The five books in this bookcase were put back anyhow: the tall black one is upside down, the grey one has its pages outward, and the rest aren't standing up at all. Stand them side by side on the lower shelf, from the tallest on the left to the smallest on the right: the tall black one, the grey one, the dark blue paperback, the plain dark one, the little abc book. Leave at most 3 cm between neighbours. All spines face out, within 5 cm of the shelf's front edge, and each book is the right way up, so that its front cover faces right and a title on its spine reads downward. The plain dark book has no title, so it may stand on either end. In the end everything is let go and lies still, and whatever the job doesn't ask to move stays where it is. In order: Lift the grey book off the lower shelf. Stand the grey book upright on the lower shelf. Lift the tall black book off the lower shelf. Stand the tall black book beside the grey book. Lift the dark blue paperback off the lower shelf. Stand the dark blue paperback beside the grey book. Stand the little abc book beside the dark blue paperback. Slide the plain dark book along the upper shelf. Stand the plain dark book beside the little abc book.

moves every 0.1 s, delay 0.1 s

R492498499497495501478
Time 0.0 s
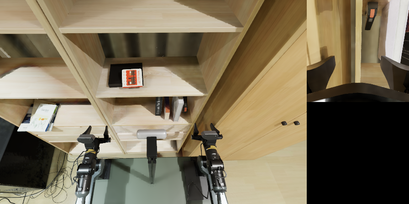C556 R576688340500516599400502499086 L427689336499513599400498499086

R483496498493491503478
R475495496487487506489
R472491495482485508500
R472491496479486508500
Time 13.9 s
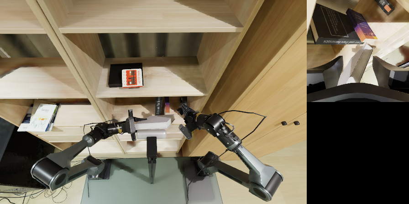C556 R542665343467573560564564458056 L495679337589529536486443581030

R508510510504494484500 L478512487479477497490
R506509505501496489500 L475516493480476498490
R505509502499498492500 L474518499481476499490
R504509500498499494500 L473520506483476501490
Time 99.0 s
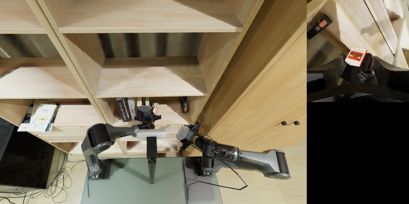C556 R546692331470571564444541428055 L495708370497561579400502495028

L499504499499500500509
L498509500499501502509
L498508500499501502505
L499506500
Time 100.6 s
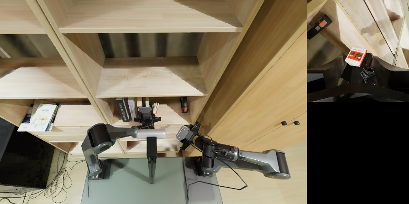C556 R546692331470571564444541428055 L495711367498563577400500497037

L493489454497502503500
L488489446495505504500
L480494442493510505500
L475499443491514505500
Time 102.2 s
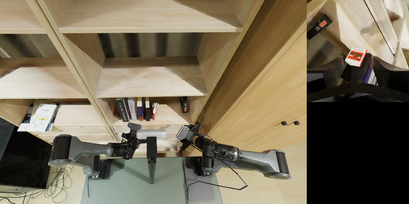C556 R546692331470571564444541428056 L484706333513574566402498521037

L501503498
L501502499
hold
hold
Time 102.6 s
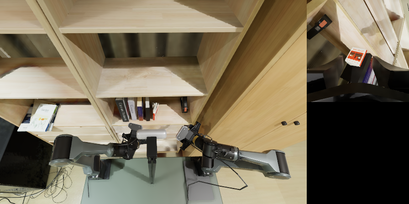C556 R546692331470571564444541428056 L484707333513575565403497522037

hold
hold
hold
hold
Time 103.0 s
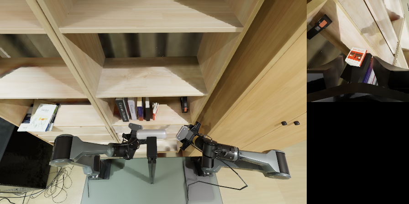C556 R546692331470571564444541428056 L484707332513575565403497522037

hold
hold
hold
hold
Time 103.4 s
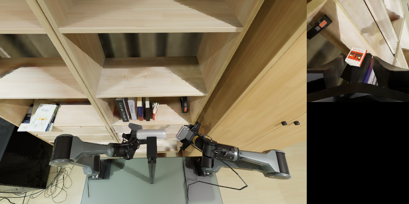C556 R546692331470571564444541428056 L484707332513575565403497522037

hold
hold
hold
hold
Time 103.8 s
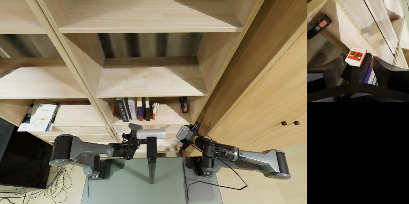C556 R546692331470571564444541428056 L484707332513575565403497522037

done
